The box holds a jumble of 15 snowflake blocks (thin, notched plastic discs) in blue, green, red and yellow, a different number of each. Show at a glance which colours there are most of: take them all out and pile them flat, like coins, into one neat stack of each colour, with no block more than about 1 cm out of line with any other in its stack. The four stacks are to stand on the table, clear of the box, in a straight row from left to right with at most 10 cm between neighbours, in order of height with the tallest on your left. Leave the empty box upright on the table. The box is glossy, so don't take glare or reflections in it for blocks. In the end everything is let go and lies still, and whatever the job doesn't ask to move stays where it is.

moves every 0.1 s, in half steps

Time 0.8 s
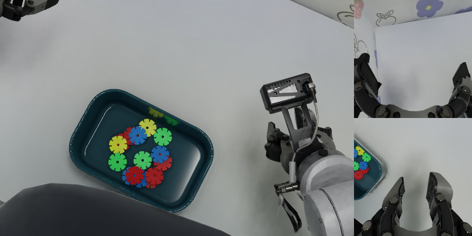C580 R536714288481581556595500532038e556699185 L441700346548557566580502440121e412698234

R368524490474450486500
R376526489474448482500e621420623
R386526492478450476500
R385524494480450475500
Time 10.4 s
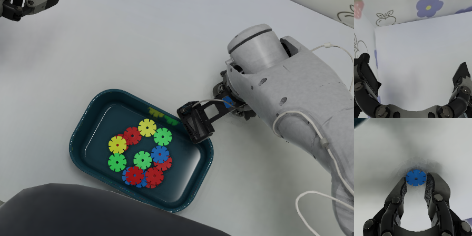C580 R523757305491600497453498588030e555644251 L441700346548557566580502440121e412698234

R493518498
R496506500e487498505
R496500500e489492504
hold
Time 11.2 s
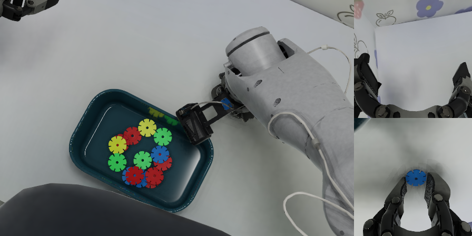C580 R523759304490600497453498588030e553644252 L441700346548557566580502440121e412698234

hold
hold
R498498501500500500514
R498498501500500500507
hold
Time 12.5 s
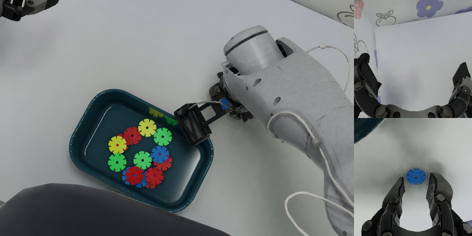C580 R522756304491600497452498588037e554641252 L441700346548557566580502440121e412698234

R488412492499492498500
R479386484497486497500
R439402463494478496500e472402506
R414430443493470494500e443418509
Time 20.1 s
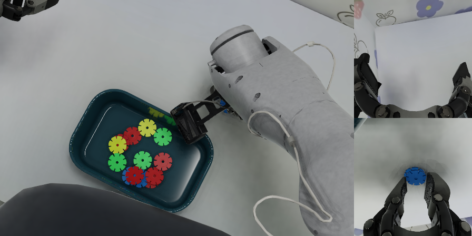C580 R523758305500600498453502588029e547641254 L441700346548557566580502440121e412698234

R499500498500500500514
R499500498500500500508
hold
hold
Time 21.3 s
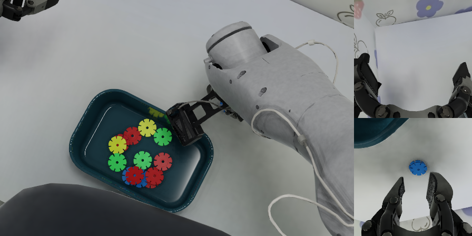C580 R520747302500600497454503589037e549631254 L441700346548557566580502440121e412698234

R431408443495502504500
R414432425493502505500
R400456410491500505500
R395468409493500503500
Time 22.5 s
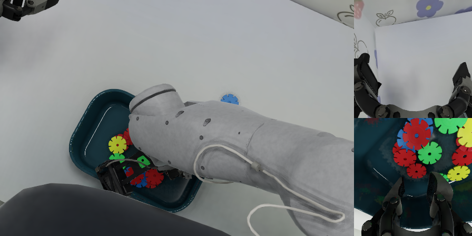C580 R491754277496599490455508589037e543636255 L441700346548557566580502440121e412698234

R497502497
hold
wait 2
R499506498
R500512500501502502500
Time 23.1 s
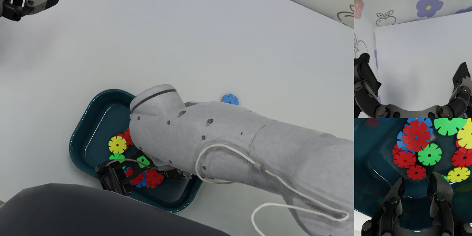C580 R491755277495599490456507589037e544637255 L441700346548557566580502440121e412698234

R500514500
R502514499
R502510499e513520495
R499508498e515520494
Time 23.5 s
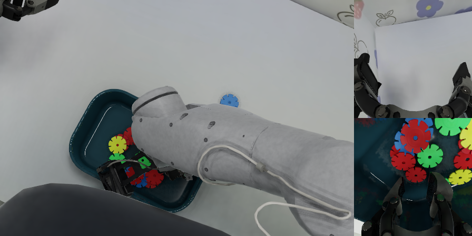C580 R491757277495599490456507590037e544640254 L441700346548557566580502440121e412698234

R497506497
R499506498
hold
hold
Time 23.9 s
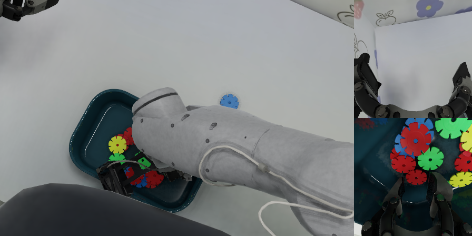C580 R491758277495599490456507590037e545642254 L441700346548557566580502440121e412698234

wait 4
R500502500502500499494
R500502500502500499494
R499500498500500500488
R499500498500500500488
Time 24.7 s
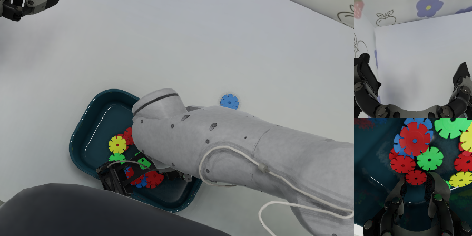C580 R491758277495599491457506590030e545642254 L441700346548557566580502440121e412698234

R499500498500500500488
R499500498500500500494
R500500500500500500494
R500480500500500500494
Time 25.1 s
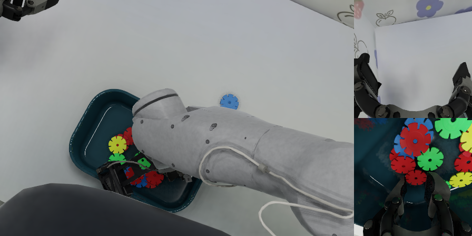C580 R491757276495599490457507590030e546641254 L441700346548557566580502440121e412698234

R500462500500500500504
R500426504
R501402504
R501408508e530446495
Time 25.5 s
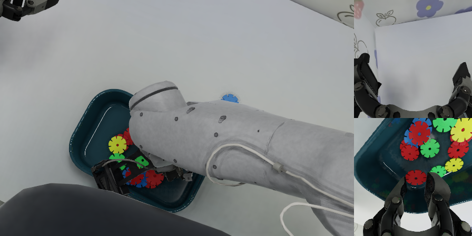C580 R491743276495599490457507590030e549632254 L441700346548557566580502440121e412698234

R503424507e528460494
R499460503
R500486504
hold
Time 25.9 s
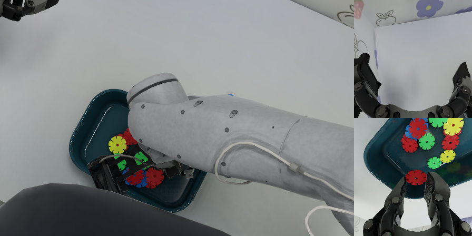C580 R491736276494599490457506590030e552628253 L441700346548557566580502440121e412698234

hold
R509498518
R518496536502504499500
R533494571504522499500
R546494594505534496500
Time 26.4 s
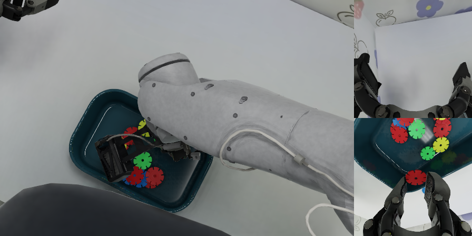C580 R494735283494599491462506592030e552628253 L441700346548557566580502440121e412698234

R558498613508548493500
R556502614507558491500
R543532593505550492500
R532562573504540494500e463582503
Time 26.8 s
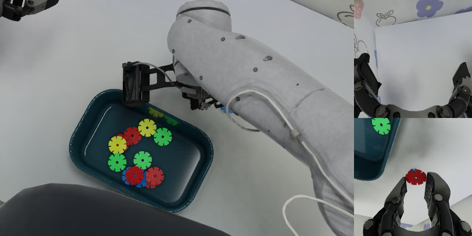C580 R506736306498600498498502600030e549632254 L441700346548557566580502440121e412698234

R513582536500524496500e465590498
R498584511500514500500
R489572500
R495560498
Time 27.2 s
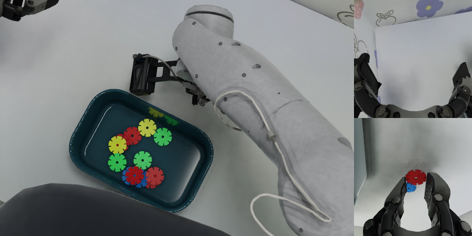C580 R509753311500600499511501599030e541649253 L441700346548557566580502440121e412698234

R495544498
R495532498
R493516498
R493506498
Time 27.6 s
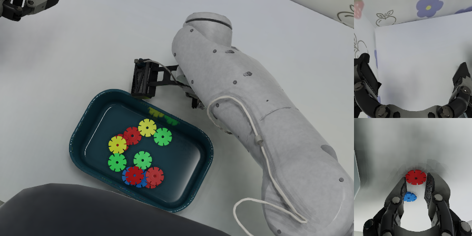C580 R508759311500600499511502599030e538654252 L441700346548557566580502440121e412698234

R494500500
hold
hold
hold
hold
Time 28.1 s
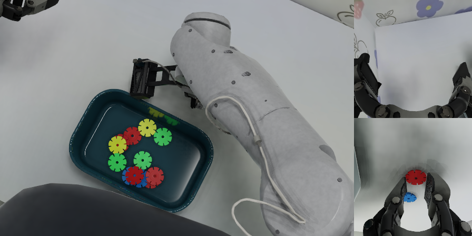C580 R508759311499600499511501599030e538654252 L441700346548557566580502440121e412698234

hold
hold
hold
R500500500500498500514
R500500500500498500507
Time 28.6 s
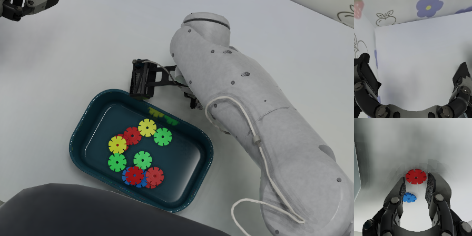C580 R508759311499600499510501599036e537654252 L441700346548557566580502440121e412698234

hold
hold
hold
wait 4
R500474500
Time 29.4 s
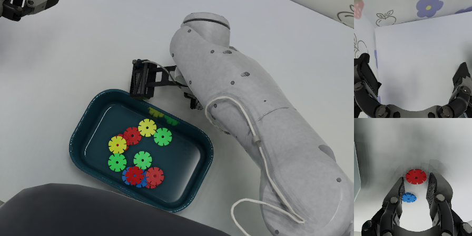C580 R508759311499600499510501599037e537654252 L441700346548557566580502440121e412698234

R499448498
R495410487497504503500
R489386470495508504500
R469406435494510507500e577444494
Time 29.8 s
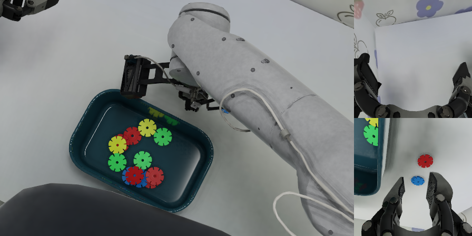C580 R505741305498600496514505599037e548641253 L441700346548557566580502440121e412698234

R454440400492510507500e573472485
R440476375488510513500
R439490373490510512500
R448518385490508508500
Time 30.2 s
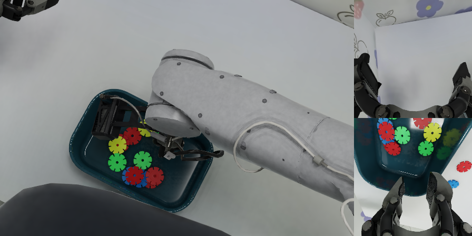C580 R493737282490599490521512597037e558639251 L441700346548557566580502440121e412698234

R452540396491506505500e513550489
R472564431495504504500e502564489
R483576460495500504500
R499562485
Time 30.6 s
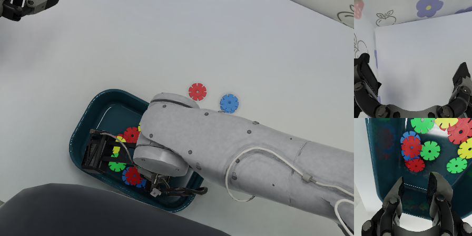C580 R488749271488598488523515596037e558648249 L441700346548557566580502440121e412698234

R498546490
R497522497
R499508496
hold
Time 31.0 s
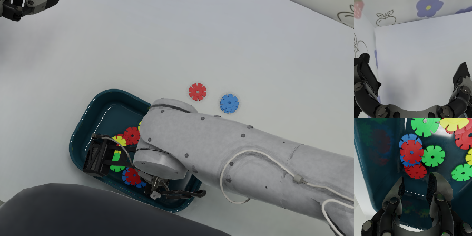C580 R487753270488598487523515596037e556651249 L441700346548557566580502440121e412698234

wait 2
R500504500500506500500
R500510500500512500500
R500512500498514501500
R502512499498516501500
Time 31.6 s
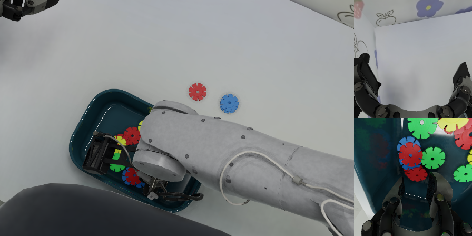C580 R487755270487598488530516594037e556653249 L441700346548557566580502440121e412698234

R503510501498510501500
R502508499
R501504502
R500504500
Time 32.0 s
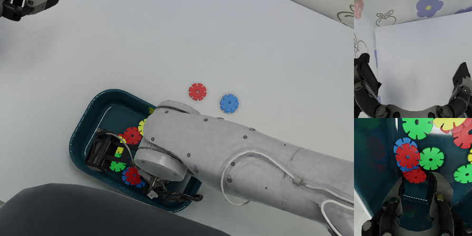C580 R487756270486598487533516593037e557654248 L441700346548557566580502440121e412698234

hold
R499502498
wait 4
R500502500500500500494
R500500500500500500494
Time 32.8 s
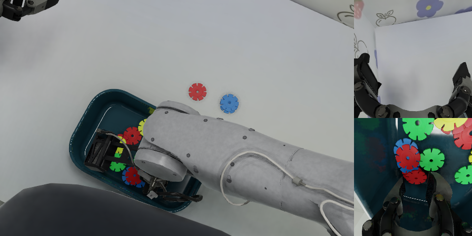C580 R487757270486598487533517593034e556654248 L441700346548557566580502440121e412698234

R500500500500500500488
R500500500500500500488
R500500500500500500489
R500500500500500500494
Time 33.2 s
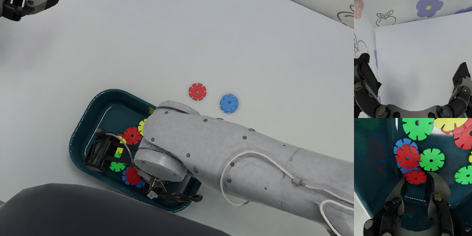C580 R487757270486598487533517593029e556654248 L441700346548557566580502440121e412698234

R500500500500500500494
R500482500500500500494
R500464500500500500504
R501428504
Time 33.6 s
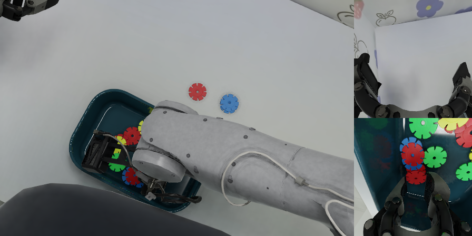C580 R487752269486598487532517593029e558652248 L441700346548557566580502440121e412698234

R505406507
R504412509
R505428509e524476495
R504462505e517494494
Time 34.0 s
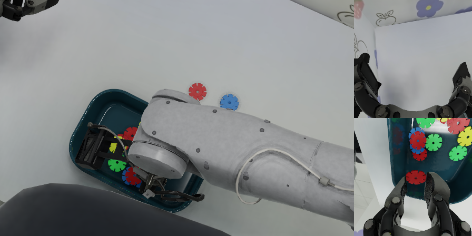C580 R487738269487598487532517593029e562645249 L441700346548557566580502440121e412698234

R500486504
R503498501
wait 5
R512498521502502499500
R522498541
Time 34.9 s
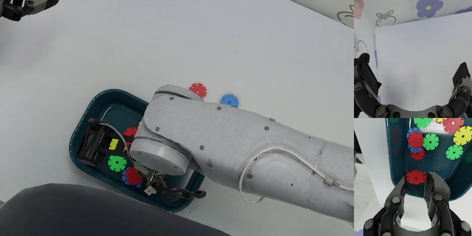C580 R488736272486598488533516593029e562644248 L441700346548557566580502440121e412698234

R541496581503514492500
R554492608506524487500
R558490626506530483500
R559492627506534481500
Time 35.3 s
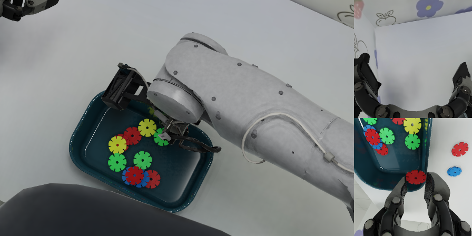C580 R500735293495600492550510586029e558644250 L441700346548557566580502440121e412698234

R550518616506532481500
R542544600504526483500
R524572557500516489500
R508586527500510494500
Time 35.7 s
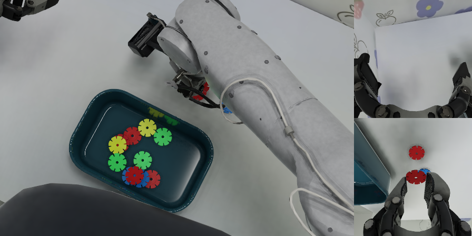C580 R509744311503600495564502577029e544649252 L441700346548557566580502440121e412698234

R496582506
R494568500
R495550498
R495538498
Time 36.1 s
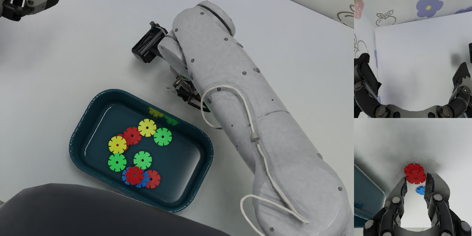C580 R509757311504600494565502576029e534658250 L441700346548557566580502440121e412698234

R493520498
R493506498
R496500500e506504498
hold
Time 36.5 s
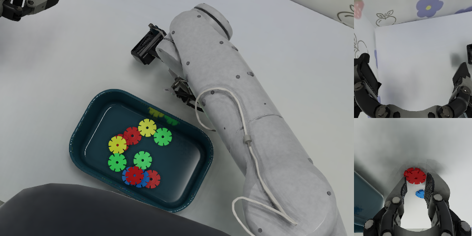C580 R508758312505600495565501576029e531660249 L441700346548557566580502440121e412698234

R495502498
hold
hold
hold
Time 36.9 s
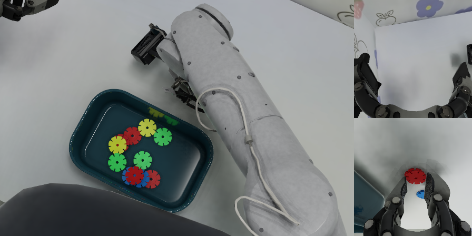C580 R508758311504600494565502576029e531660249 L441700346548557566580502440121e412698234

hold
R497500499500498500514
R498500501500498500509
hold
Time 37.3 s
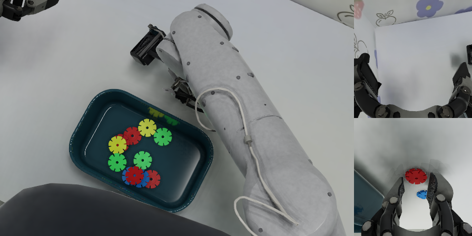C580 R508758311504600494565502576038e532660249 L441700346548557566580502440121e412698234

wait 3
R500500500
hold
R499474498
R499448498500502500500
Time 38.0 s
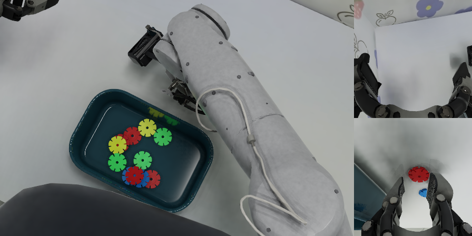C580 R507755310504600494565502576038e535658250 L441700346548557566580502440121e412698234

R489410493504508500500
R475386484508514499500
R434408456510518498500
R406442437512524498500
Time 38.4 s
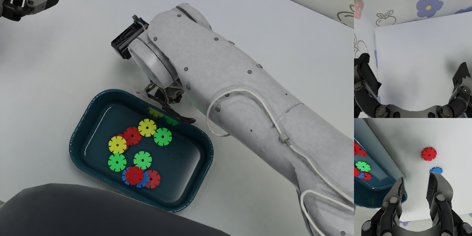C580 R501739307506600499574497568038e546649252 L441700346548557566580502440121e412698234

R385478417508524499500
R382494419510524498500
R388524423507518497500
R396544428504512499500
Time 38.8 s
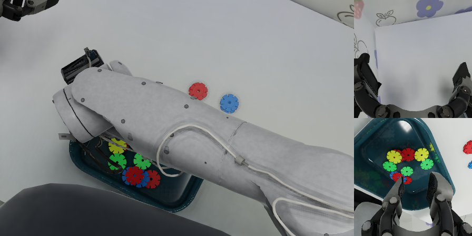C580 R478738291508600505585491552038e539650253 L441700346548557566580502440121e412698234

R437564453502508499500
R467576476
R494564489
R497546493
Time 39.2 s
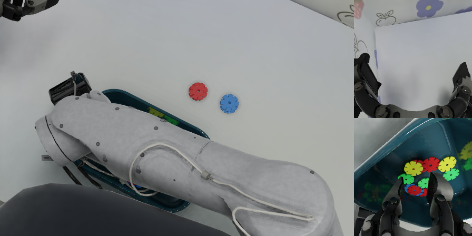C580 R470752285508600505587490549038e530659250 L441700346548557566580502440121e412698234

R497522499
R499508498
hold
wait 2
R500504500
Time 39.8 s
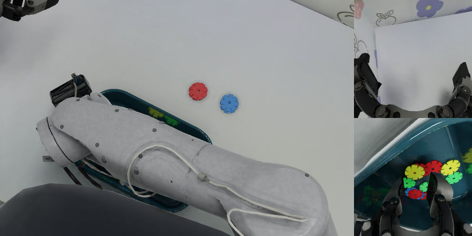C580 R470754285508600505587490549038e529661249 L441700346548557566580502440121e412698234

R498510501
R500512500
R499512498
R500510500
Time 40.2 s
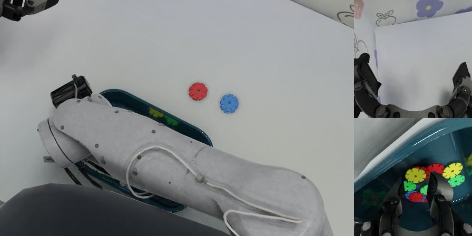C580 R469756285508600505587490549038e528662248 L441700346548557566580502440121e412698234

R500508500
R500506500
R502506499
R502504499
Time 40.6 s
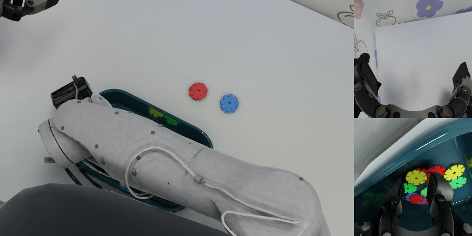C580 R469757285508600505587490549038e528663248 L441700346548557566580502440121e412698234

R503504501e500514494
Re500512494
R500502496
hold
